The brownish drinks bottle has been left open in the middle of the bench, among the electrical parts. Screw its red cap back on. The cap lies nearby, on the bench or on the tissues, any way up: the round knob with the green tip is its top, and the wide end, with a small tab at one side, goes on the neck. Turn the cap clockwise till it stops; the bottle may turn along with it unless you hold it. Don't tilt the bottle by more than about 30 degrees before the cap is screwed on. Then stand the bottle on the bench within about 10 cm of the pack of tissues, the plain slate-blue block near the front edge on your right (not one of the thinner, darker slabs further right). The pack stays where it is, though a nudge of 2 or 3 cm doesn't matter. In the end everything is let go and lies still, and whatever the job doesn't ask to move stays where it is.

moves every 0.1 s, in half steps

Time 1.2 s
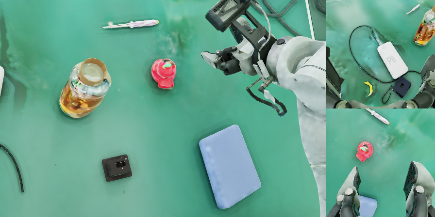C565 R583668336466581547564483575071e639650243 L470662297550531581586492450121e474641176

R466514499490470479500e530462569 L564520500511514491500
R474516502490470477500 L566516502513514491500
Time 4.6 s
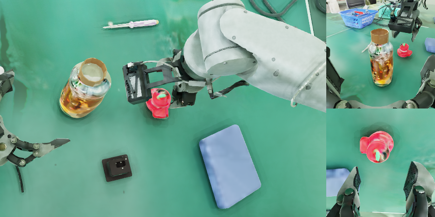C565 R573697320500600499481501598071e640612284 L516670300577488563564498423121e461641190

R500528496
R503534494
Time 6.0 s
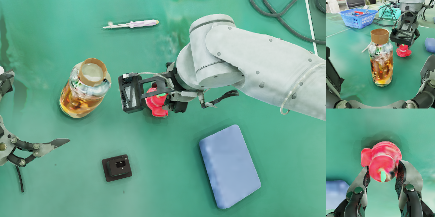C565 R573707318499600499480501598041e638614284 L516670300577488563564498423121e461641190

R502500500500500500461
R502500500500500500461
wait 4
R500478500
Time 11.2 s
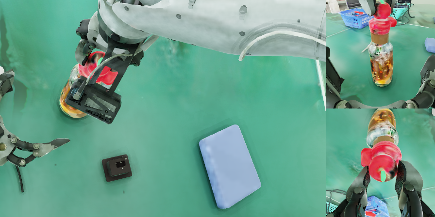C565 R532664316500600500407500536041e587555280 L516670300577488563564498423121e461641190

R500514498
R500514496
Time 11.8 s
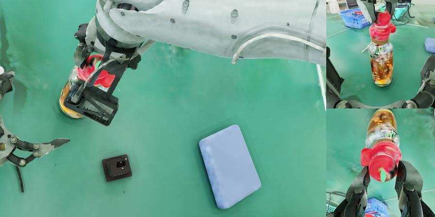C565 R532668316500600500407500536041e587558281 L516670300577488563564498423121e461641190

R500514498
R500508498
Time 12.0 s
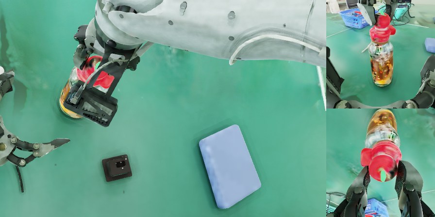C565 R532669316500600500407500536041e586558281 L516670300577488563564498423121e461641190

R500504498
R500504496
R500504496
R500504496
R500502496
R500502496
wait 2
L509514509
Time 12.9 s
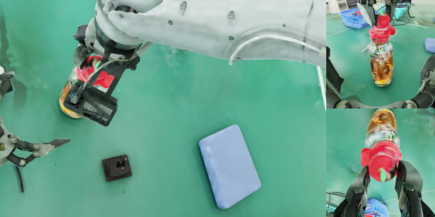C565 R532669316500600500407500537041e586558281 L516671300577488563564498423121e462641191

L520530518498500502500
L531544529496500504500
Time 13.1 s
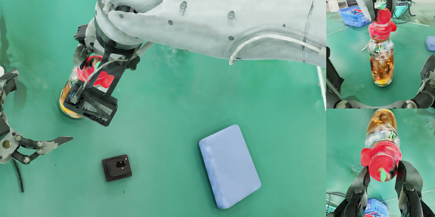C565 R532669316500600500407500537041e586558281 L519674302577490563564498423121e463643193

L537552536495500506500
L533546531495500506500
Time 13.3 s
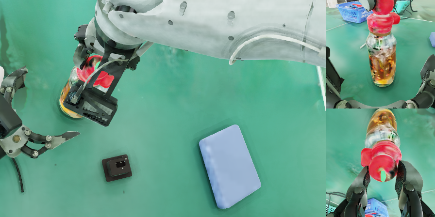C565 R532669316500600500407500537041e586558281 L522680305577492564564498423121e466645197

L537540534495500506500
L539538538495500506500
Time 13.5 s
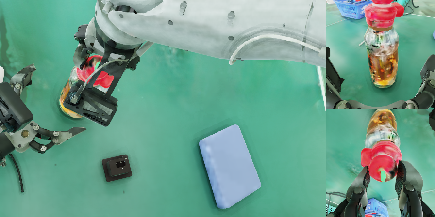C565 R532669316500600500407500537041e586558281 L525684309577495564564498423121e468647201

L539532536
L524518522498500502500
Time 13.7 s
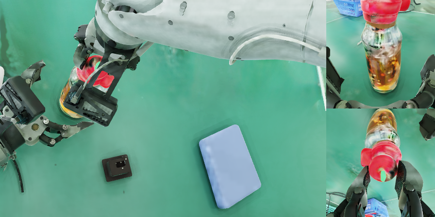C565 R532669316500600500407500537041e586558281 L529687312577497564564498423121e471648204

L522508518
L524504520498500502500
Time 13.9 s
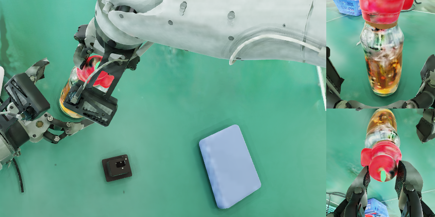C565 R532669316500600500407500537041e586558281 L530687313577497564564498423121e472648206

L526502520498502502500
L521500516498500502500
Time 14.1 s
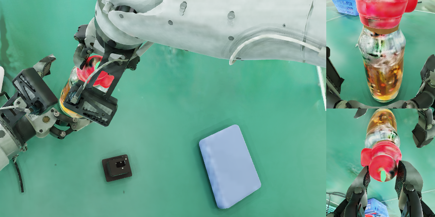C565 R532669316500600500407500537041e586558281 L533688315577499564564498423121e473649207

L517500514
L515500511
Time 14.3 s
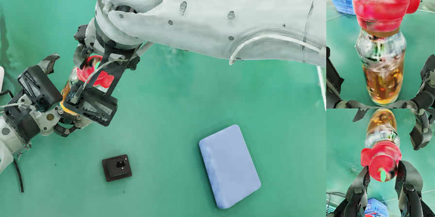C565 R532669316500600500407500537041e586558281 L534688316577499564564498423121e474649208

L513500511500500502500
L511502509
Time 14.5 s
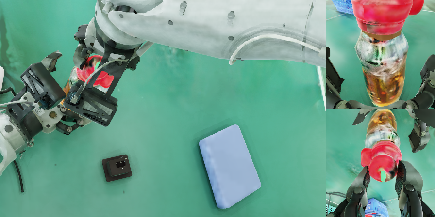C565 R532669316500600500407500537041e586558281 L535688317577500564564498423121e475650209

L511500507
L513500509498500500500
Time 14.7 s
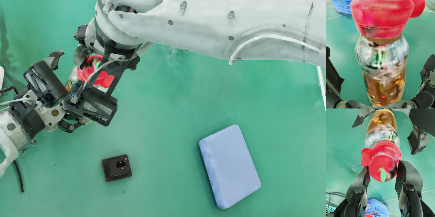C565 R532669316500600500407500537041e586558281 L536688318577500564564498423121e475650209

L510502505
L506498503500502500460
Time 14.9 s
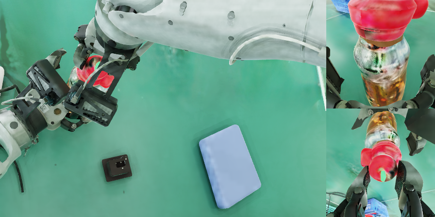C565 R532669316500600500407500537041e586558281 L536688319577500564564497423115e476650210

L502498500500502500460
L502498500500500500460
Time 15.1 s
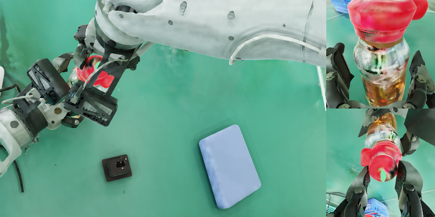C565 R532669316500600500407500536041e586558281 L537688319577500564563497423084e476650210

L500500498500500500460
R500502496 L498500502500500502460
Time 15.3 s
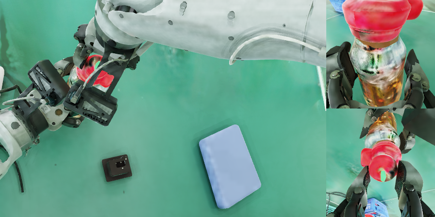C565 R532669317500600501407500536041e586558281 L537688318577500563563497423075e476650210

R500502496 L498500504500500502460
R500502496 L498500502500498500460
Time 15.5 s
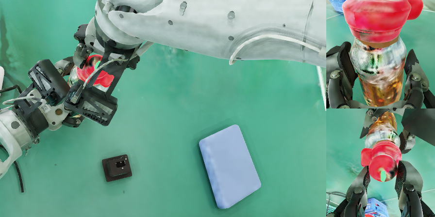C565 R532669317500600501407500536041e586558281 L537688318578501563563497423074e476650210

R500502496 L498500502500498500460
R500502496
R500502496
R500502496
R500502496
R500502496
R500502496
R500502496
R500502496
R500502496498524500490
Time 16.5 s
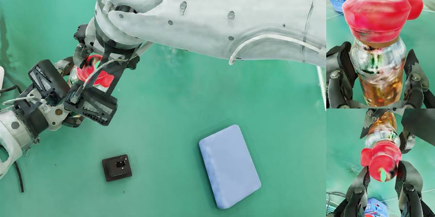C565 R532669317500600500408500540041e586558281 L537688318577501563563497423074e476650210

R501502494498548500490
R501502494498558500490
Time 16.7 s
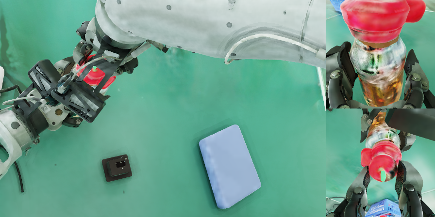C565 R532669316500600500418500557041e585558281 L537688318577501563563497423074e476650210

R498500496500558500490e500502502
R498500496500556498490e509508509
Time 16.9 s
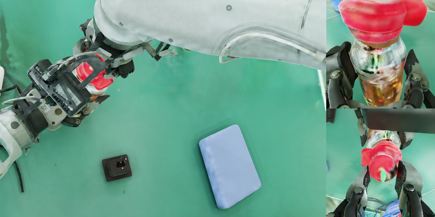C565 R532669316500600501432500573041e585558280 L537688318577501564564497423074e476650210

R499500494498558502490
R498502496498558502490
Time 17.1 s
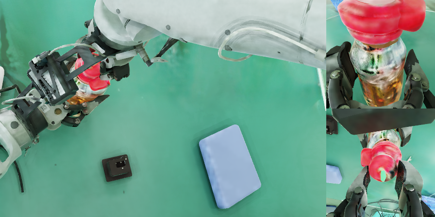C565 R532669316499600500450500586041e585558281 L537688319577501564564497423074e476650210

R498502496498558500490e519516516
R498504496498558500490e528526525
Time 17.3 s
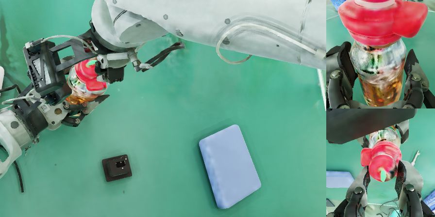C565 R531670316500600501469499595041e586560282 L537688319577501564564497423074e476650210

R496506496496560504490
R496506498498558502490
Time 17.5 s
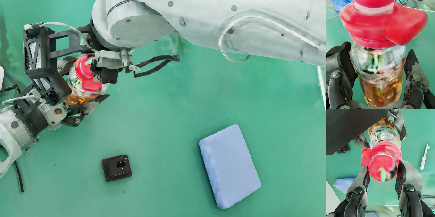C565 R531670316499600500491500600041e588562284 L537688319577501564564497423074e476650210

R496506500500558500490e520528518
R496506500500558500490e526532522
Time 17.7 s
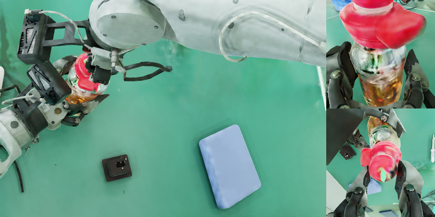C565 R531670316500600501512499599041e590563285 L537688319577501564564497423074e476650210

R496504498498560504490
R498502500498560504490
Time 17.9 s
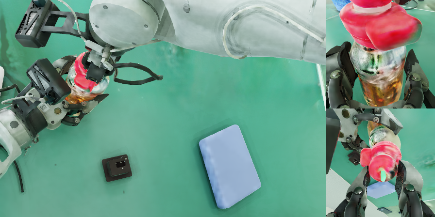C565 R530670316499600500534500594041e592565286 L536688319577501564564497423074e476650210

R498504500498558502490
R498502502500558502490e519526514
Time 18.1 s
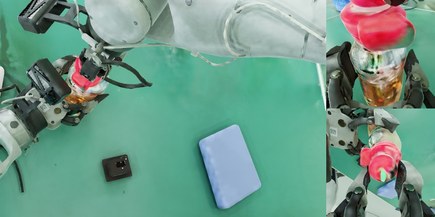C565 R530670316499600500548501588041e592566287 L536688319577501564564497423074e476650210

R498498502500558500490e525528516
R498500504500584500490e530538521
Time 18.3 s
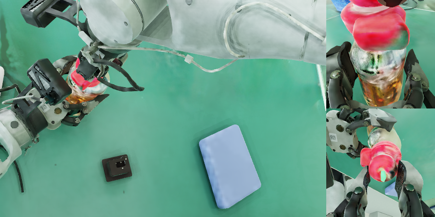C565 R530670316500600501566499575041e593568288 L537688319577501564564498423074e476650210

R496502504498580504490
R497502506500564504490
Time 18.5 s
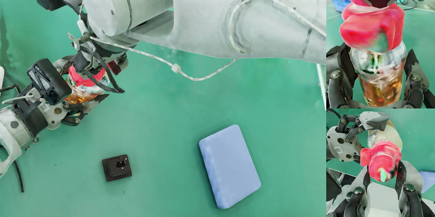C565 R530670316500600500584500555041e596571289 L537688319577501564564498423074e476650210

R497504508502560502490
R499504508500560502490
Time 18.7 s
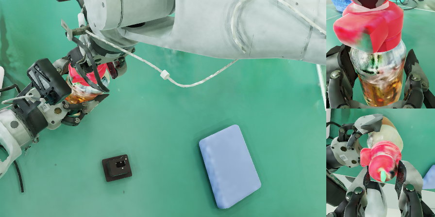C565 R530670316499600500594500535041e597573290 L537688319577501564564497423074e476650210

R500500500500500500490
R500500500500500500490
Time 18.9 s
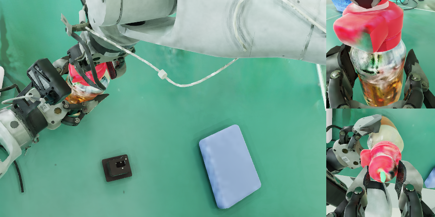C565 R530670316499600500594501534040e597574290 L536688319577501564564497423074e476650210

R502498500502512498490
R500496500500508500490
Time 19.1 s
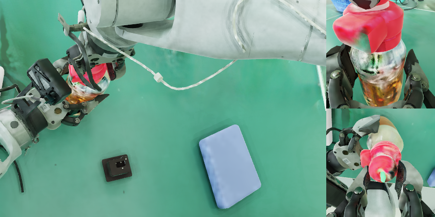C565 R530670316500600501595500530040e597574290 L537688319577501564564497423074e476650210

hold
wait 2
R502498502500516500490
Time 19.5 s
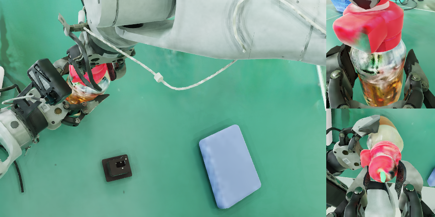C565 R530670316500600500596500528040e597574290 L537688319577501564564497423074e476650210

R500500504500532500490
R500500500500500500490
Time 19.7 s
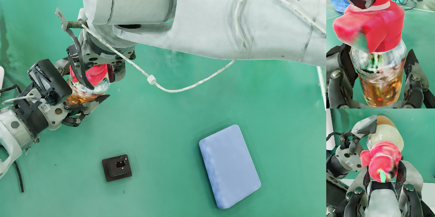C565 R530670316500600500598500521041e598575291 L537688319577501564564497423074e476650210

R500500500500500500490
R500500500502506498490
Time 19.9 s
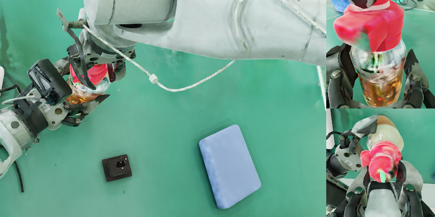C565 R530670316500600501598499521040e598575290 L537688319577500564564497423073e476650210

hold
hold
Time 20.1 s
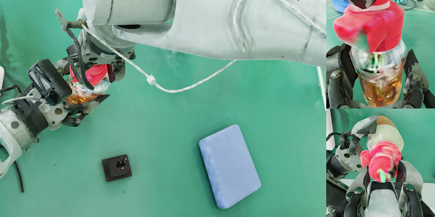C565 R530670316501600501598499520040e598575290 L537688319577500564564497423073e476650210

hold
R500500500500500500517
R500500500500500500517
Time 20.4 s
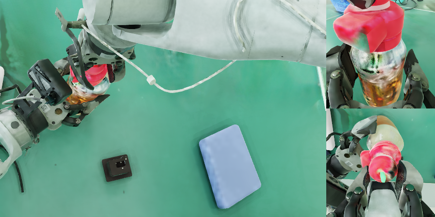C565 R530670316501600501598499520047e598575290 L537688319577500564564497423073e476650210

R500500500500500500515
hold
